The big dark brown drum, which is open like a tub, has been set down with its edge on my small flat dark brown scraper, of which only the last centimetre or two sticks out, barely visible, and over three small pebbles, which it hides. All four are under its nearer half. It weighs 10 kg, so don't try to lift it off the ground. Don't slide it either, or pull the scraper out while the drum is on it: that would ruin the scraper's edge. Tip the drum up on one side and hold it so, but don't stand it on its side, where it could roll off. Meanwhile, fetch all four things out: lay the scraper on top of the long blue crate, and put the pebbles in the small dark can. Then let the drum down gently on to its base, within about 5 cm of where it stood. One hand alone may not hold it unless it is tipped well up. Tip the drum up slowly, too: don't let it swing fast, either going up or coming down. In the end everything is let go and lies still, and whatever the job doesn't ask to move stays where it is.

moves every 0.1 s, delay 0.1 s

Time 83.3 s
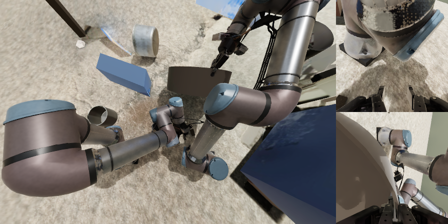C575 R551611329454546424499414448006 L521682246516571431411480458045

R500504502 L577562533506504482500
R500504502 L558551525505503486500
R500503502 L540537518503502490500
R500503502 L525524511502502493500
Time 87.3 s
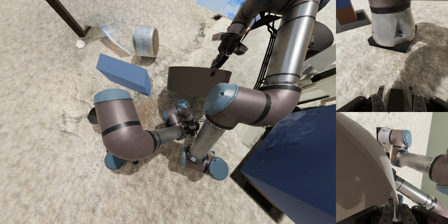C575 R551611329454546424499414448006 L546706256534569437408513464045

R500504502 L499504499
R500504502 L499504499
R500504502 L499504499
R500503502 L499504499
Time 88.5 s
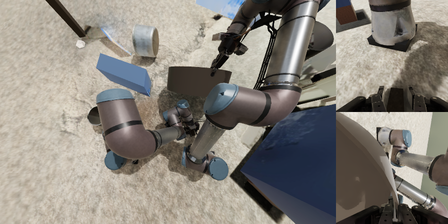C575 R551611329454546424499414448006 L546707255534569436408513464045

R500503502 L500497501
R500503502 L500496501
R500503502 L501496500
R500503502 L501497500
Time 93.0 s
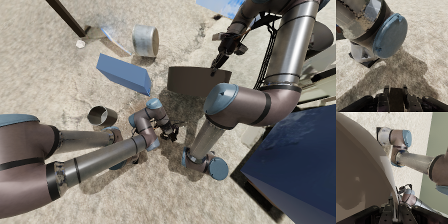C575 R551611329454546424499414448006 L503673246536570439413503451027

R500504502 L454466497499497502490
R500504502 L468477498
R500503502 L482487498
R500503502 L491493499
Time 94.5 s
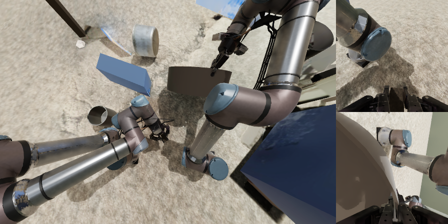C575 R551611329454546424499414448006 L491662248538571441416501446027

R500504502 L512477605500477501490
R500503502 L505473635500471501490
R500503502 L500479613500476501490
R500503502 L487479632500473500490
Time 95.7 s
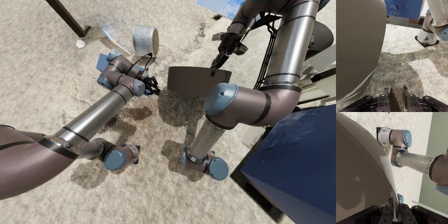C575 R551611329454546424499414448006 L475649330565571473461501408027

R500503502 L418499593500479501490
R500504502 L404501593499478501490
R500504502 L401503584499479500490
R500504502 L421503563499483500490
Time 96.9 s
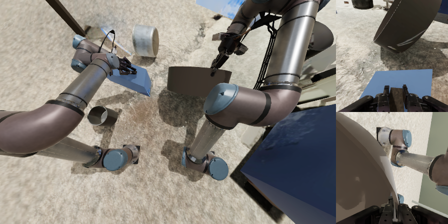C575 R551611329454546424499414448006 L433649369570571496493501400027

R500504502 L499501500
R500503502
R500503502
R500503502
R500504502
R500504502 L501501500
R500504502 L501502500
R500504502 L501503500
R500503502 L501504500
R500503502 L501505499
R500504502 L500505499
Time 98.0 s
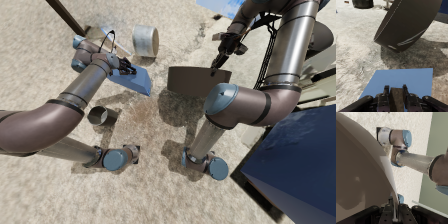C575 R551611329454546424499414448006 L433650369570571496493500400027

R500504502 L500505500
R500504502 L500504500
R500504502 L500504500
R500503502 L500504500
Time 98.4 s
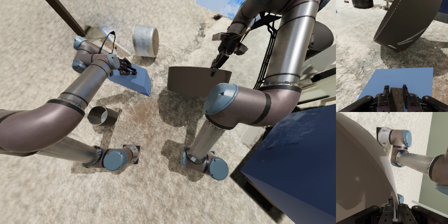C575 R551611329454546424499414448006 L433651369570571496493500400027

R500503502 L500505500
R500503502 L500505500
R500503502 L500505500
R500504502 L500505500
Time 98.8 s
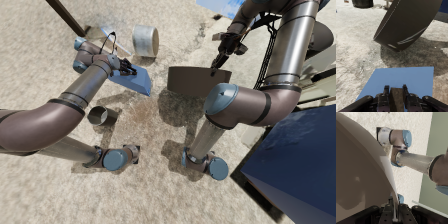C575 R551611329454546424499414448006 L433652369570571496493500400027

R500504502 L500505500
R500504502 L500504500
R500504502 L500504500
R500503502 L500503500
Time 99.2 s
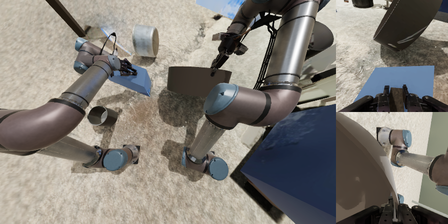C575 R551611329454546424499414448006 L433653369570571496493500400027

R500503502 L500503500
R500503502 L500504500
R500503502 L500504500
R500504502 L500504500
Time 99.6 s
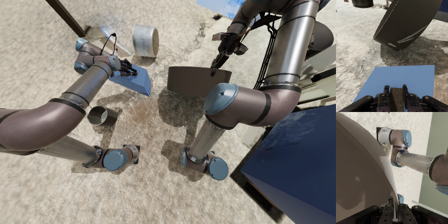C575 R551611329454546424499414448006 L433654369570571496493500400027

R500504502 L500504500
R500504502 L500503500
R500504502 L500503500
R500503502 L500503500
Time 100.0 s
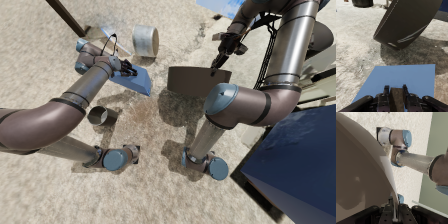C575 R551611329454546424499414448006 L433655369570571496493500400027

R500503502 L500504500
R500503502 L500504500
R500503502 L500503500
R500503502 L500500500
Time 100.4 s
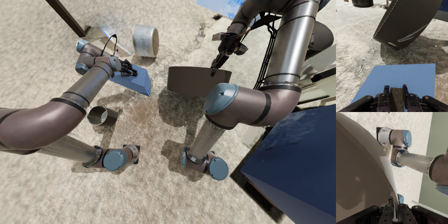C575 R551611329454546424499414448006 L433655369570571496493501400027

R500504502
R500504502 L500499500
R500504502
R500504502
R500503502
R500503502 L500499500500500500517
R500503502 L500499500500500500517
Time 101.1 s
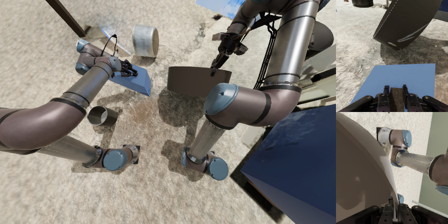C575 R551611329454546424499414448006 L433655369570571496493500400027

R500503502 L500499500500500500517
R500504502 L500499500500500500517
R500504502 L500499500500500500513
R500504502
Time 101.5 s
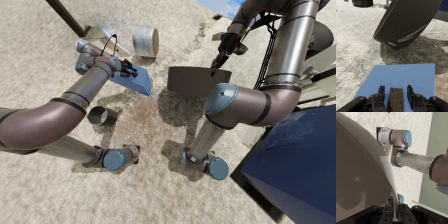C575 R551611329454546424499414448006 L433655369570571496493500400044

R500504502
R500503502
R500503502
R500503502
R500503502
R500504502
R500504502 L502488492
R500504502 L504477485
R500504502 L505475480500500500482
R500504502 L506478477500500500482
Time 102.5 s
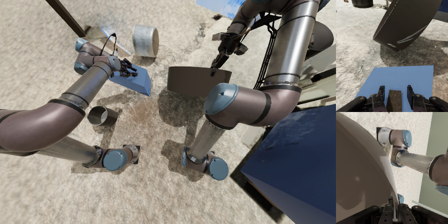C575 R551611329454546424499414448006 L434651367570571496493501400044

R500503502 L506483477500500500482
R500503502 L506486477
R500503502 L506488477
R500504502 L506489478
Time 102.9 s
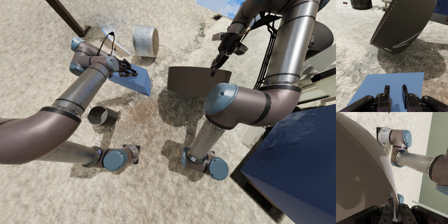C575 R551611329454546424499414448006 L435647362570571496493501400025

R500504502 L506490478
R500504502 L505492482
R500503502 L505493482
R500503502 L505492482
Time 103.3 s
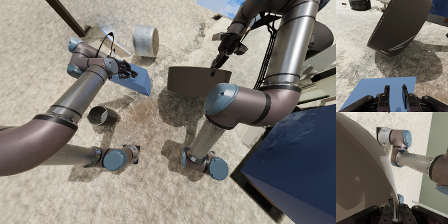C575 R551611329454546424499414448006 L436644357570571496493501400025

R500503502 L505492480
R500503502 L505491479
R500504502 L505491478
R500504502 L505490478
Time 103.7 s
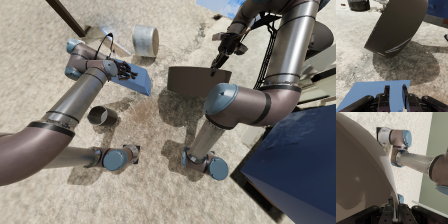C575 R551611329454546424499414448006 L437642353570571496493501400025

R500504502 L506490478
R500504502 L505492482
R500503502 L505492482
R500503502 L505492481
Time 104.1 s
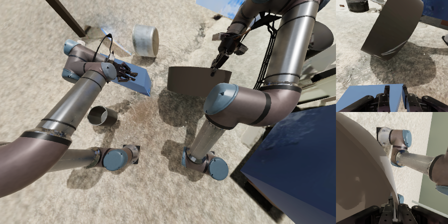C575 R551611329454546424499414448006 L439640348570571496493501400025

R500503502 L505492480
R500503502 L505491479
R500504502 L505491479
R500504502 L505492480
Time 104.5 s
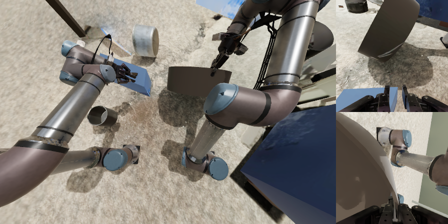C575 R551611329454546424499414448006 L440637343570571496493501400025

R500504502 L505492481
R500503502 L505493482
R500503502 L504495485
R500503502 L503495487
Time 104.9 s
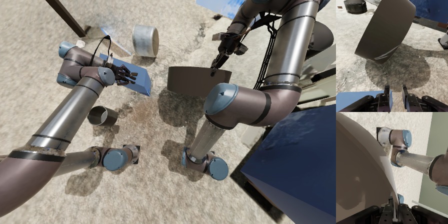C575 R551611329454546424499414448006 L441635340570571496493501400025

R500504502 L503496488
R500504502 L503496489
R500503502 L503496489
R500504502 L503497490
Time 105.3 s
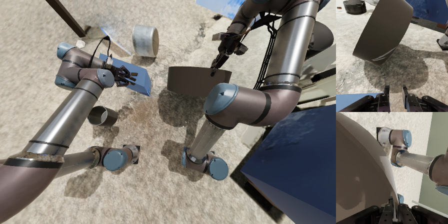C575 R551611329454546424499414448006 L442634336570571496493501400025

R500503502 L502497491
R500503502 L502498492
R500503502 L502498493
R500504502 L502499493
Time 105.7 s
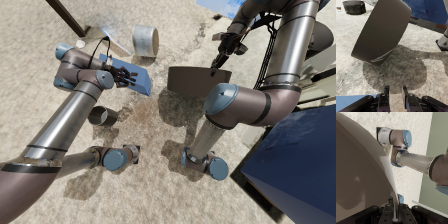C575 R551611329454546424499414448006 L442633335570571496493501400025

R500504502 L501499494
R500504502 L501499494
R500503502 L501499495
R500503502 L501499495
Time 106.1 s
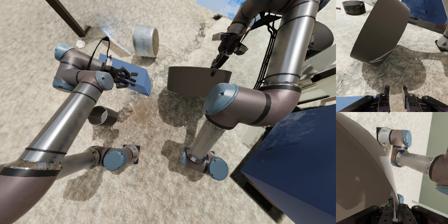C575 R551611329454546424499414448006 L443632333570571496493501400025

R500503502 L501500495
R500504502 L501500495
R500504502 L501500495
R500504502 L501500496
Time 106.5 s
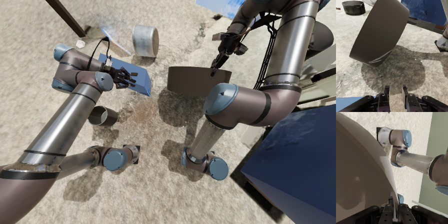C575 R551611329454546424499414448006 L443631332570571496493501400025

R500503502 L501500496
R500503502 L501500496
R500503502 L501500496
R500503502 L501500496
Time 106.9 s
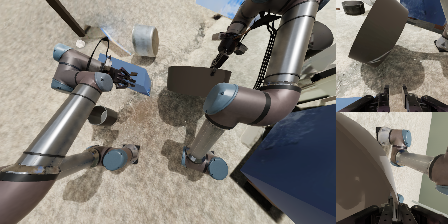C575 R551611329454546424499414448006 L443631331570571496493501400025

R500503502 L501500496
R500504502 L500500497
R500504502 L500501498
R500504502
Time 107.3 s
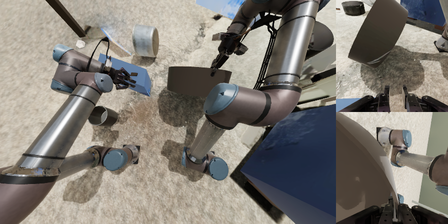C575 R551611329454546424499414448006 L443631331570571496493501400025

R500503502
R500503502
R500503502
R500504502
R500504502
R500504502
R500503502
R500503502
R500503502 L503503500500501500500
R500503502 L513511497500504503500
R500504502 L527524494500509506500
R500504502 L544540489501515510500
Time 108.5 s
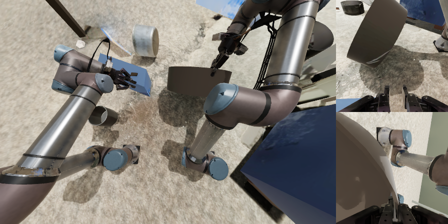C575 R551611329454546424499414448006 L445632330569572494492500400025

R500504502 L561556482502522514500
R500504502 L576570473504527517500
R500503502 L588581463506533520500
R500503502 L571565469506527516500
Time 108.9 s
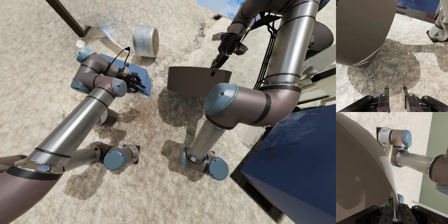C575 R551611329454546424499414448006 L458644326560578485476500403025

R500503502 L575571460507530517500
R500504502 L578575452510532518500
R500504502 L584583440513537520500
R500504502 L567566450511530516500
